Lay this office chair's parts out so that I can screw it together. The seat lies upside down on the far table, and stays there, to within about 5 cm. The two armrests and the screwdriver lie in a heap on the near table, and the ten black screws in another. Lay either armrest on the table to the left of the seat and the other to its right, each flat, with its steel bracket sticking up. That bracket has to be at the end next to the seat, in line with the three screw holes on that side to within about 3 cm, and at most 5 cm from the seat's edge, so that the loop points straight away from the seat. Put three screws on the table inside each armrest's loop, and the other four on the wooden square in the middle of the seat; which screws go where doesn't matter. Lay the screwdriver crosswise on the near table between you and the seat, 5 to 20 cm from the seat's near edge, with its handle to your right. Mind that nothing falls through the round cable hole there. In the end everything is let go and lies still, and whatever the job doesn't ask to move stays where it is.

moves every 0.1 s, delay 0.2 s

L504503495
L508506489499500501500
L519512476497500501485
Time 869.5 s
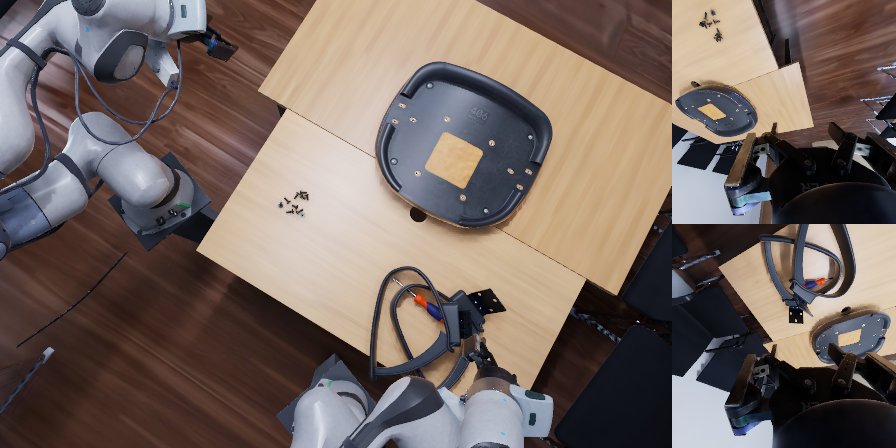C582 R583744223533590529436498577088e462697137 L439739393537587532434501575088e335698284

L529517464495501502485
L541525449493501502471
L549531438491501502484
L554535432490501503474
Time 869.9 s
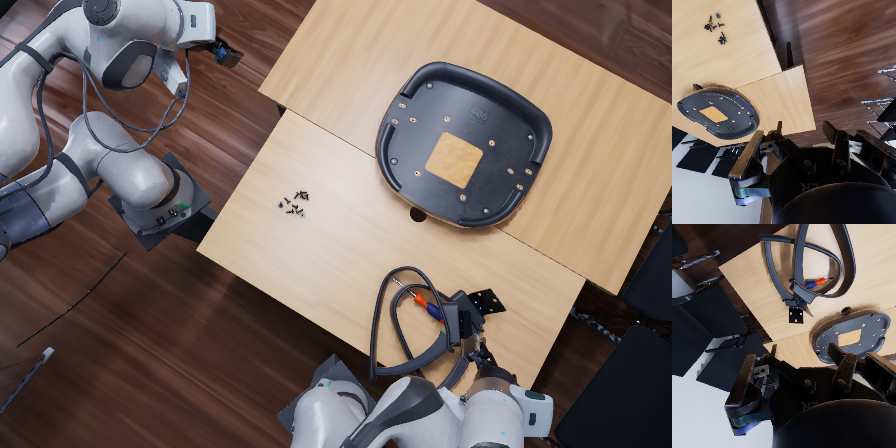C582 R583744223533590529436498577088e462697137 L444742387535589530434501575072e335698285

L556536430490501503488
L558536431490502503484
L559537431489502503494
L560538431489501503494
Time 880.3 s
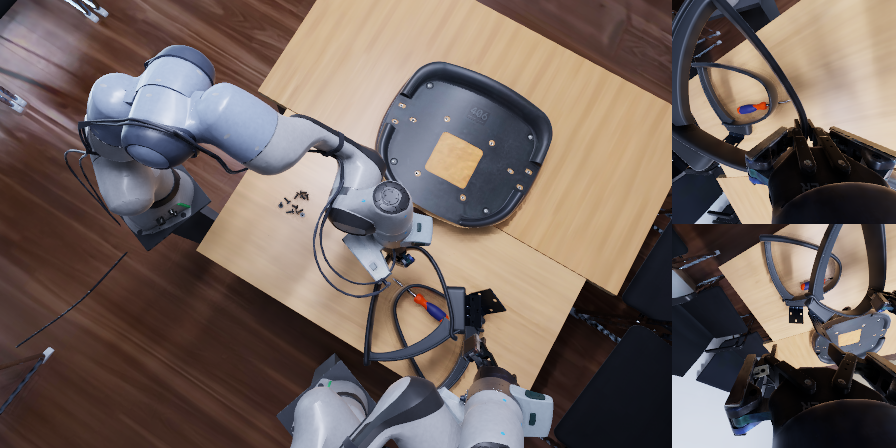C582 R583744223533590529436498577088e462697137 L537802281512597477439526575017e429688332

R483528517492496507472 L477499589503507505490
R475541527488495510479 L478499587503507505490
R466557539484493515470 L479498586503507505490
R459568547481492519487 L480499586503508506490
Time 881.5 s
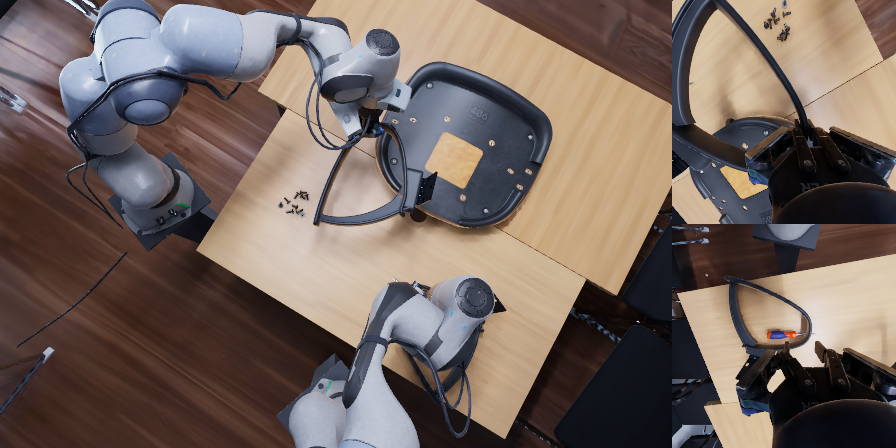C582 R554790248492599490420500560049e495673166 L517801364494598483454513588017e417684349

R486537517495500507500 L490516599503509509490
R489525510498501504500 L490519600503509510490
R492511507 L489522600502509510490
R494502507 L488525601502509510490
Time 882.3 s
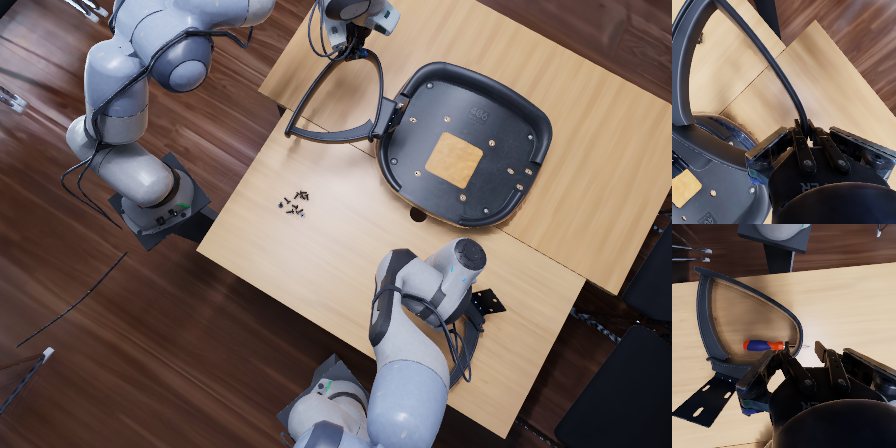C582 R548808254480595478418496557049e512671188 L507803419483598488468506595017e422697368

R495498507 L493548552503504509490
R495498507 L495553534502503508490
R495498506 L496546519502503507490
R497498504 L495538513503503507490
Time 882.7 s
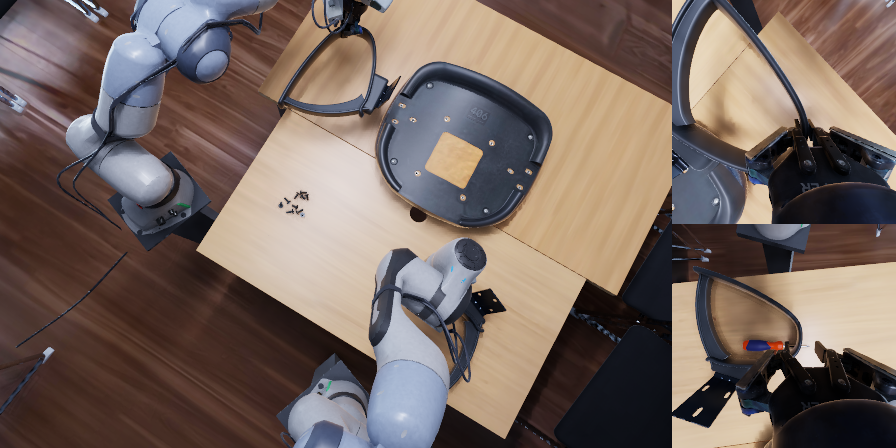C582 R548808254480596478418496558049e512671188 L504811438479597489472505596017e427709376

R498499502 L495525511504503506490
L495516511504503506490
L495511510504503506490
L495510510504503506490
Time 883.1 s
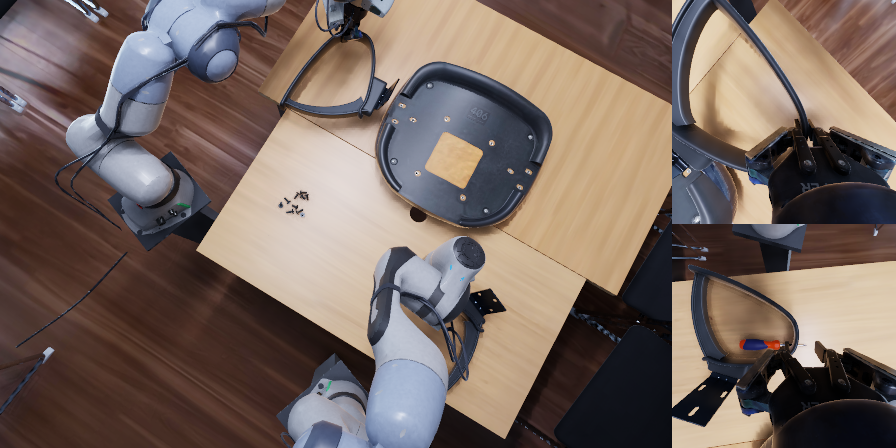C582 R547808256479596479419495558049e512671188 L505820439478597487472506596017e429715379

L494512509504502507490
L493513508504502507490
L493512506503502506490
L494510506503501506490
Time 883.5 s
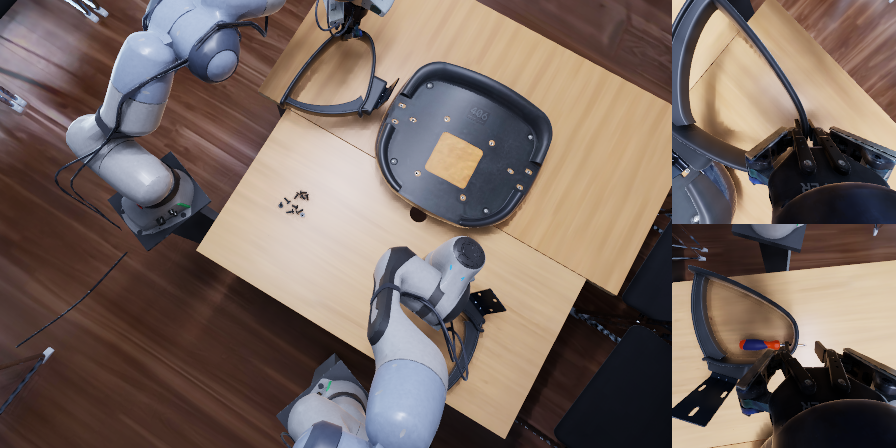C582 R547808256479596479419495558049e512671188 L505820440478597489473505596017e429715379

L493508506503501506490
L494508506503501506490
L493508506503501506490
L493508505503501506490
L493508505503501506490
L493508505503501505490
L493508505503501505490
L493508506503501505490
L493508506503501505490
L493508506503501505490
L493508506503501505490
L493508506503501505490
L494507504502500505490
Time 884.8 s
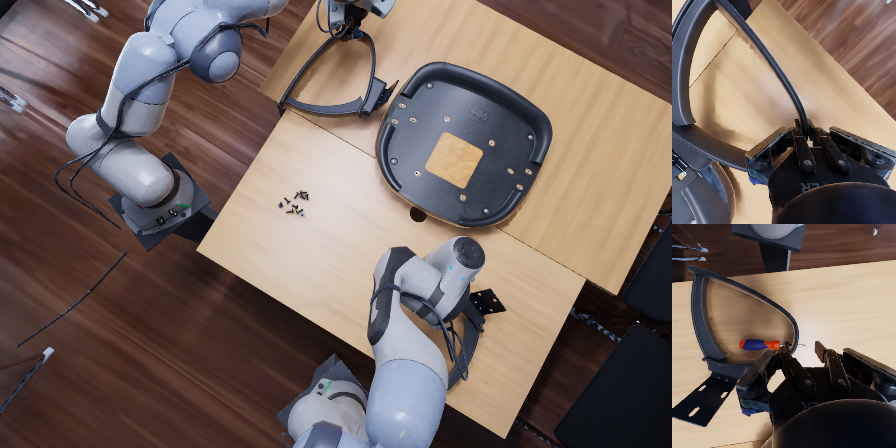C582 R547808256479596479419495558049e512671188 L505821440477597490474504596017e430716379

L497505502501500504490
L499503501
hold
hold
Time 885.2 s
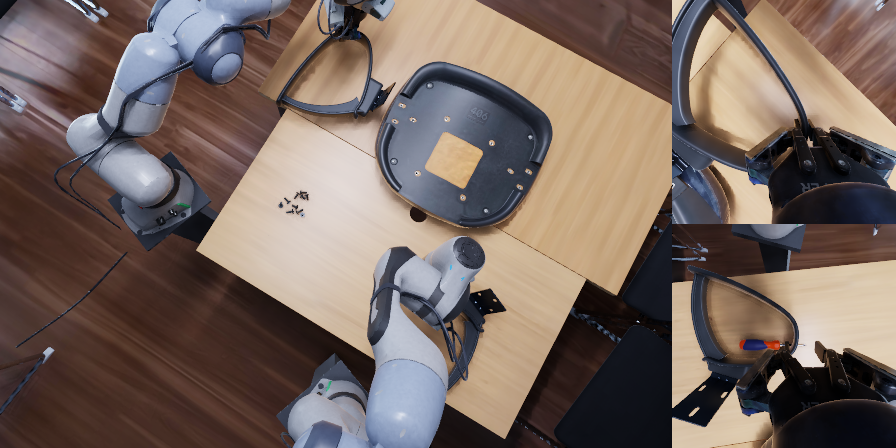C582 R547808256479596479419495558049e512671188 L503823441474596491475502597017e431718379

hold
hold
hold
hold
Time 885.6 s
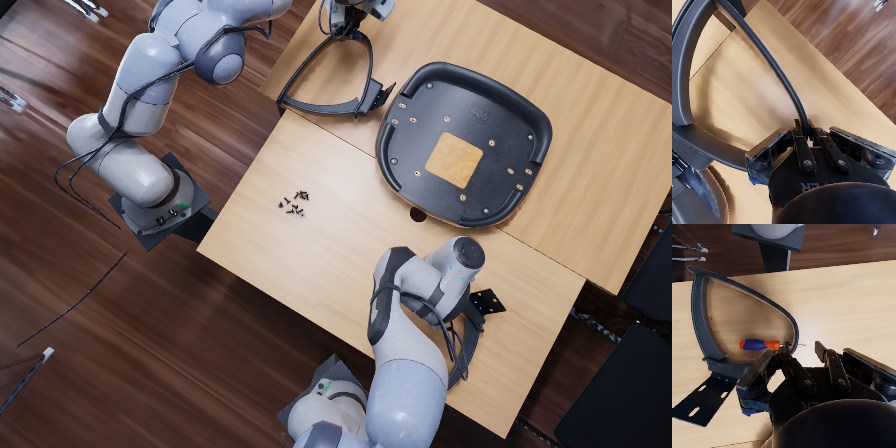C582 R547808256479596479419495558049e512671188 L503823442473596491475502597017e431718379

hold
hold
hold
hold
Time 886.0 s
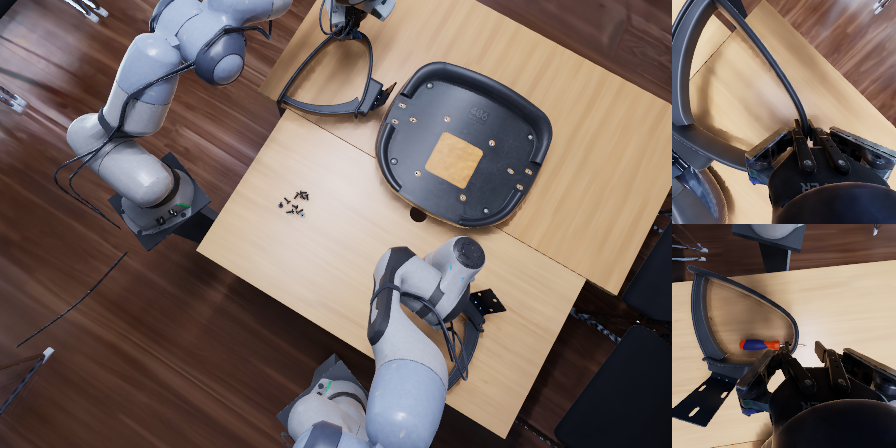C582 R547808256479596479419495558049e512671188 L503823442473596492474501597017e431718379

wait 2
R499508498 L499506499
R497516497 L499512499501499500490
R494530495500499500500 L499518499
R492542493 L499522499
R490550493 L501521499
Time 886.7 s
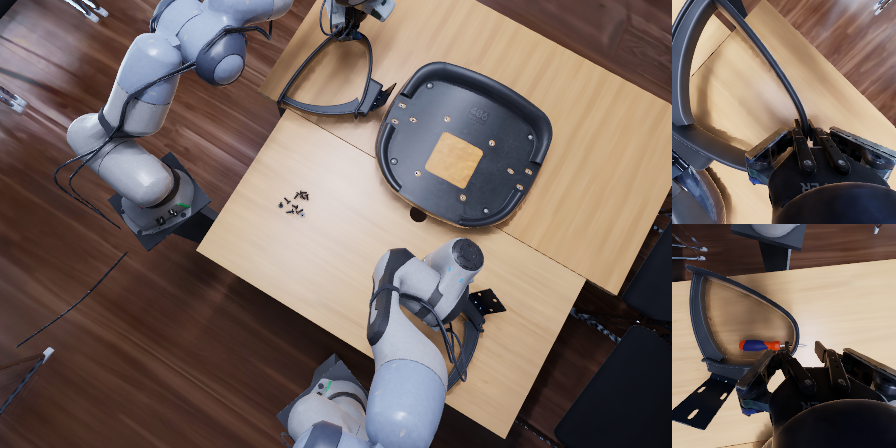C582 R547810255480596480419495559049e512672188 L503824442472596491474501597017e431719379

R489554493498499502500 L501519500
R491547496498499503500 L501512500
R492539499498499503500 L501507501
R495527502498499503460 L501503501501500498530
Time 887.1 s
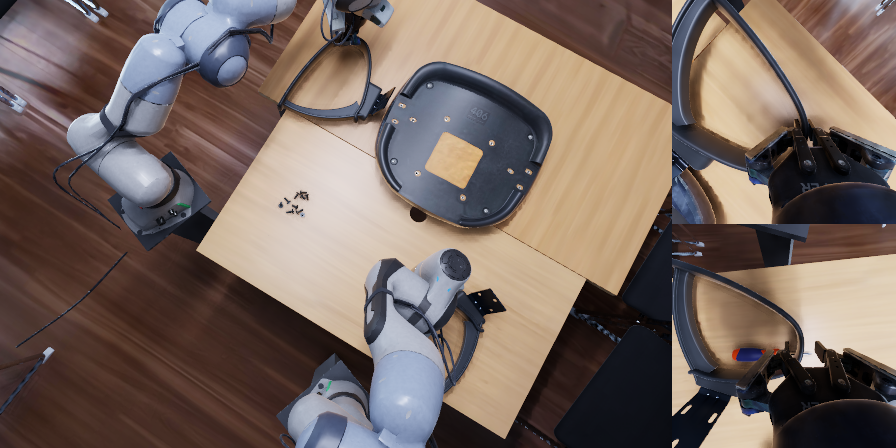C582 R544820252481596481419496558049e514672192 L502830441471595491473501596017e432721380

R496517504499499502460 L502501501501500498530
R497511505499499502460 L502501500501500498530
R498508506499499502469 L501502499501500498519
R498508505499499502483 L502497499500500499507
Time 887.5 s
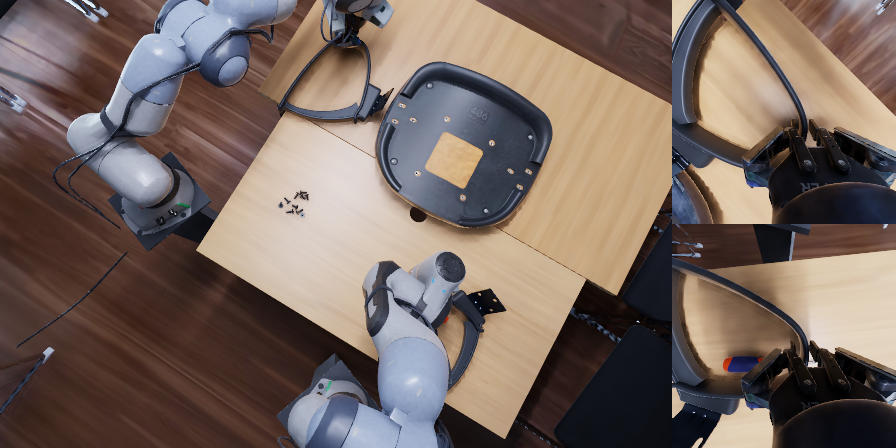C582 R543827250480596480419496558025e518674197 L503830442472596491473501596034e432722380

R498508505499499502483 L503490499
R498499505499499502483 L507474498
R498491505 L510460496
R498474505 L507457482500501497495
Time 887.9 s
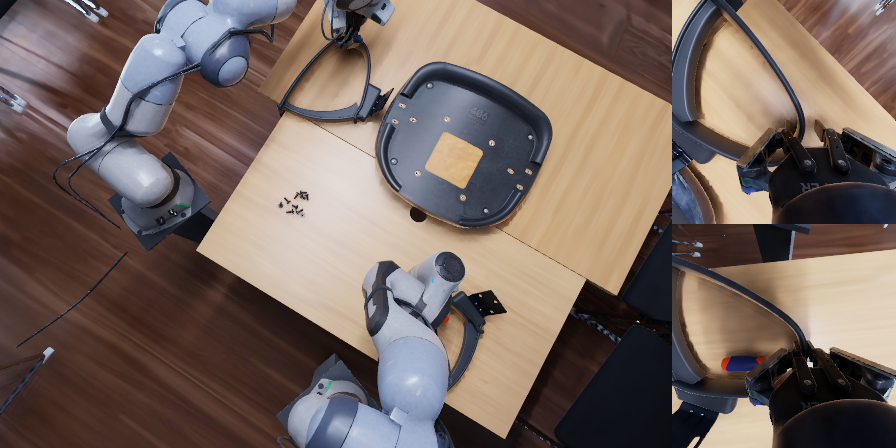C582 R543827250480596480419496558018e517674197 L503828442472596492473500596047e432721380

R498456505 L502458469500501496495
R498444505 L488473445499501495488
R498438504 L473486425499500494493
R499446503 L462497408499500493488
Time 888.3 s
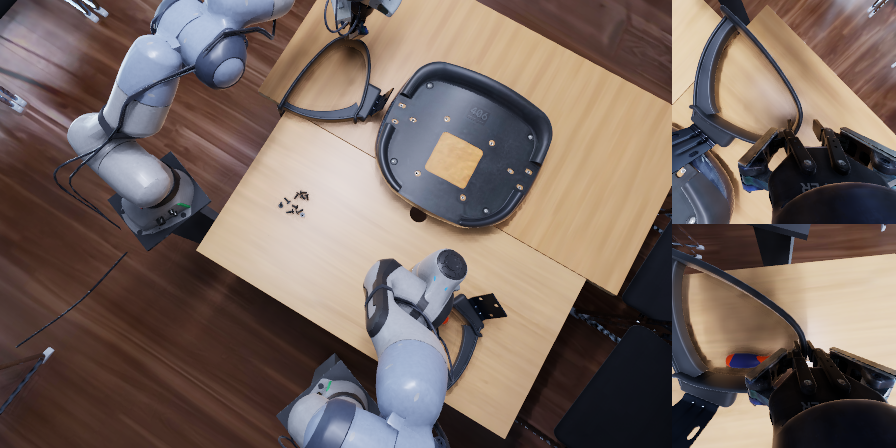C582 R543823251480596479419496558018e516673194 L507814440473596494475498597042e431715376

R499456503 L452502399499500493495
R499471503 L444502395499499492493
R499482503 L441501395500498492500
R499489503 L441500397501498491500
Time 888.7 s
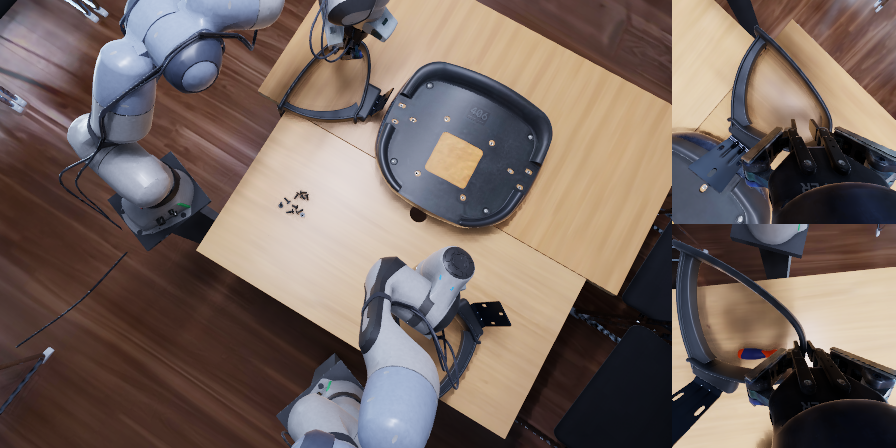C582 R543810251480596479419496558019e509671185 L503810418476597495478499597029e424697366

R499492503 L441499400501498491500
R499492503 L442499402502498491500
R500492504 L443499405502498491500
R500493505 L445499406503498491500
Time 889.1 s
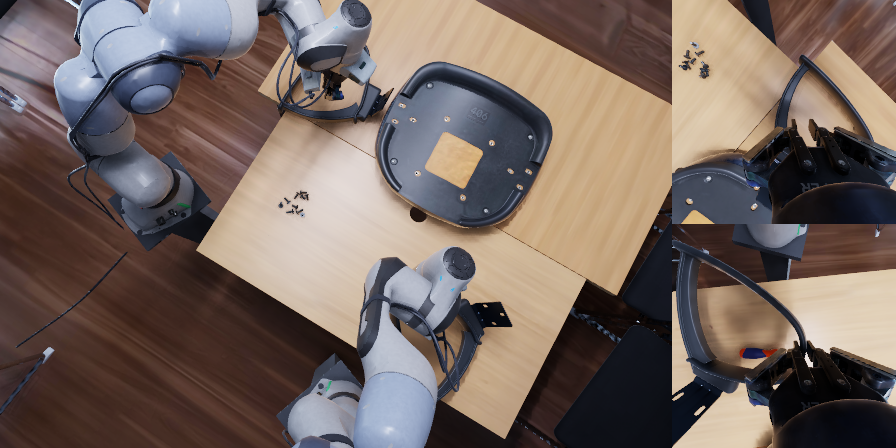C582 R543808251480596479419496558019e508671183 L492809389482598495480501598028e411681350

R501495504 L446498408504498491500
R500497502 L447498410504497491500
L447497413505497491500
L448497419505497491500
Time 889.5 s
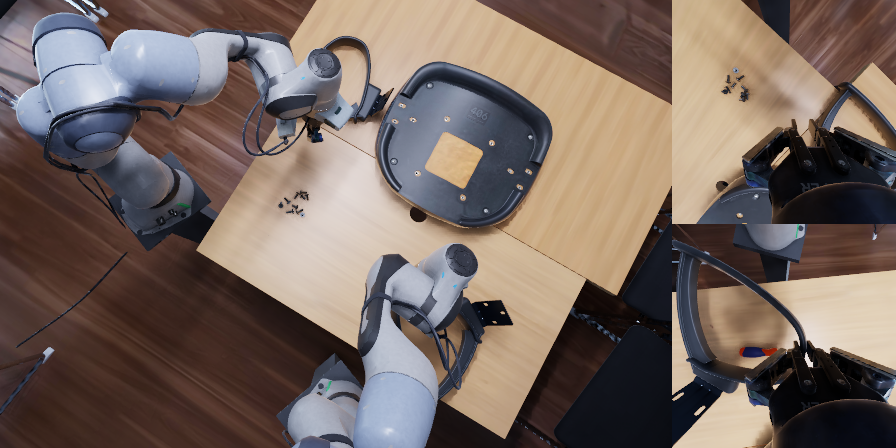C582 R543806252479595479419495558019e508671183 L481808360487599495482503598028e398673331

L450497425506497490500
L456498438506497490500
L461499448506496490500
L468505465505496491500
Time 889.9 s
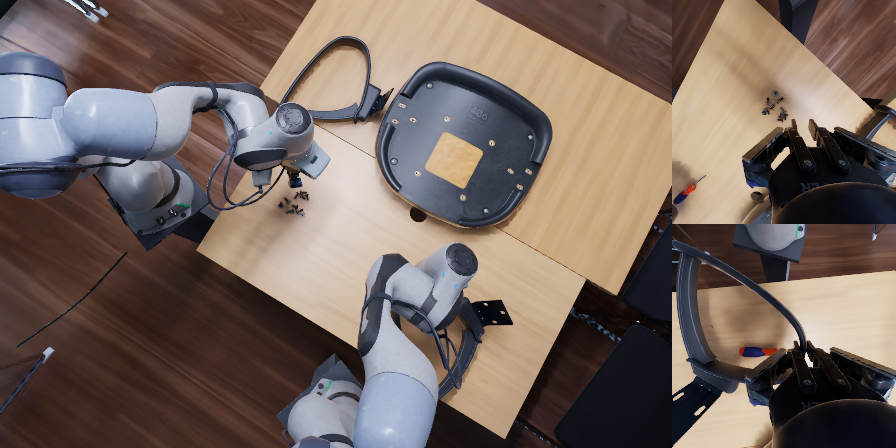C582 R543806252479595479419495558019e508671183 L470807331491600496483503599028e382672314

L475512477504496492500
L483518493503496493500
L489521503502495495500
L493518508501495496500
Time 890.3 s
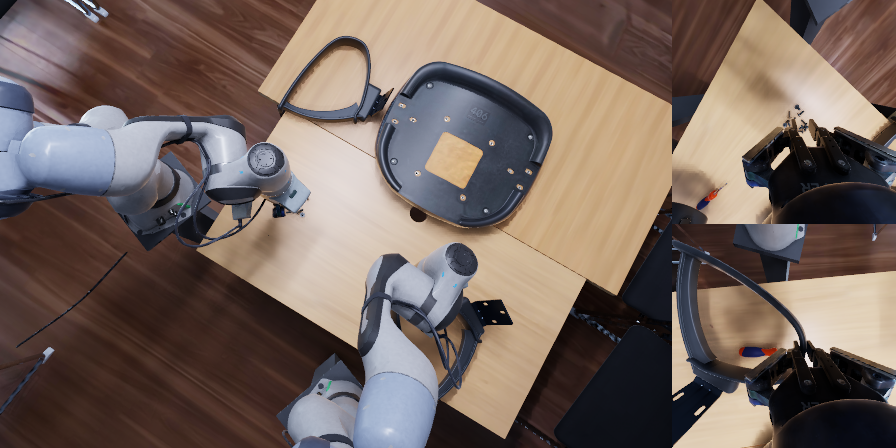C582 R543806252479595479418495558019e508671183 L462807315496600499485500599028e368674307

L495514509500495496500
L496512508500495496500
L496511507500495497500
L496510507500495497500
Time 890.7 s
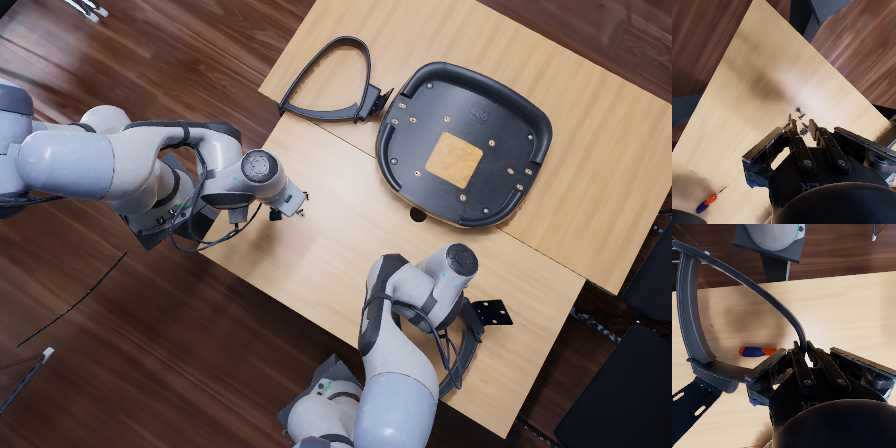C582 R543806252479595479418495558019e508671183 L461809315497600501485499599028e367674307

L496510507500495497500
L496510507500495497500
L496510507500495497500
L496510507500495497500
L496510507500495497500
L496509507500496497500
L498506506500498498500
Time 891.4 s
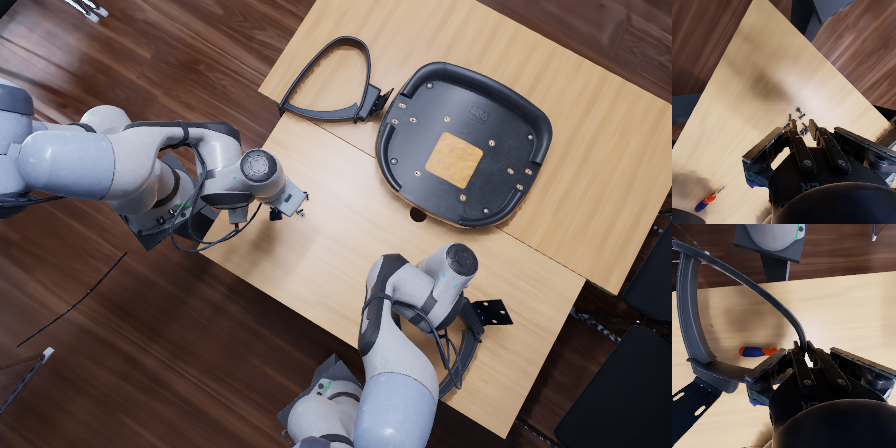C582 R543806252479595479418495557019e508671183 L460810315498600500483499599028e367674307

L500503504
L502500502
L503499501
L503499501
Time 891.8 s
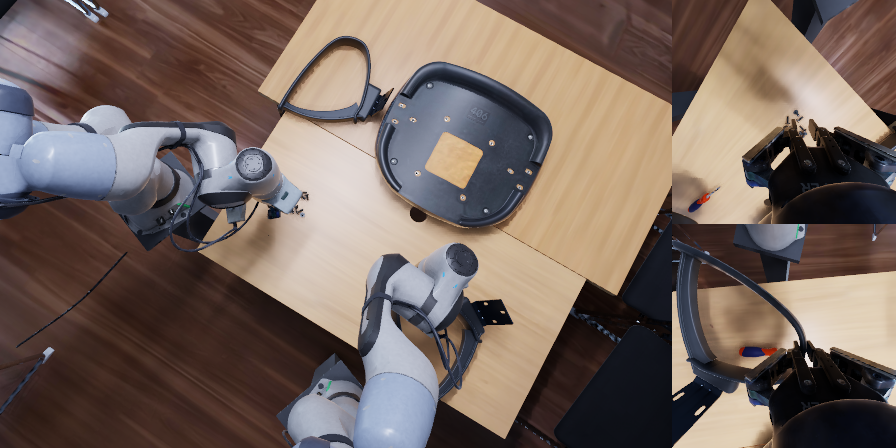C582 R543806252479595479418495557019e508671183 L459812316499600500481499598028e367674307

L503499501
L503499501
L502499501
L502500501
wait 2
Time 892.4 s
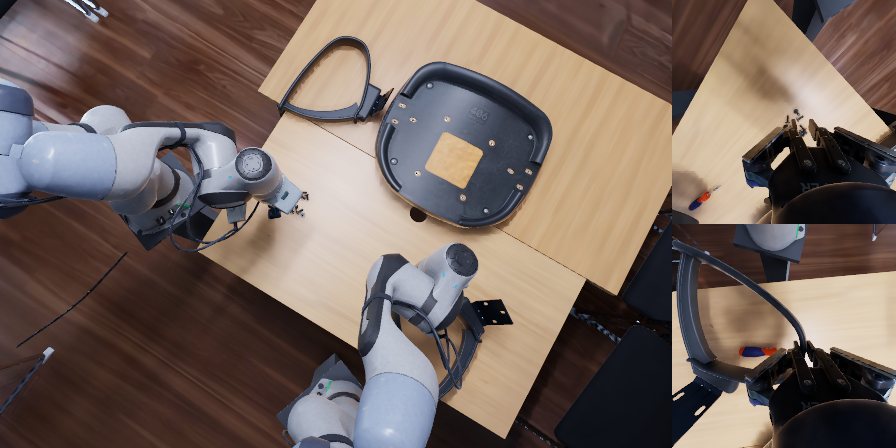C582 R543806252479595479418495557019e508671183 L459812316500600500480500598028e367674307

R508499501501497500490 L501510501
R515497502502493499490 L502519501
R534493506505484499490 L501528502
R552490509507477498490 L501534502
R576487513510468496490 L501536501
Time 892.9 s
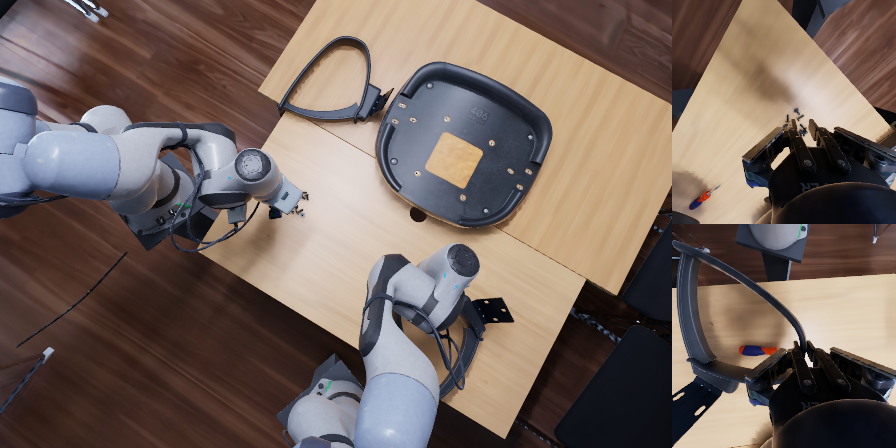C582 R544806252479596479416493554019e508671183 L460813316501600501481499598028e370673308

R593486515511461495490 L502537501
R605491518511456494490 L502535501
R611497520510454493490 L501533501
R613506523508453492490 L501529500
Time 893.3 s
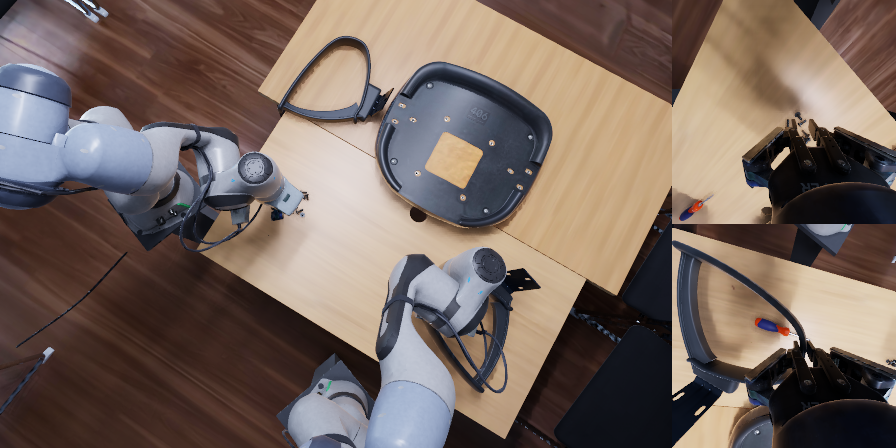C582 R561799255485598486404489524019e510671183 L460823317501600500480500598028e383672312

R614512525507452491490 L501525499
R615515526505451490490 L501521498
R616516526504451489490 L502517498
R617516526503451487490 L502513498
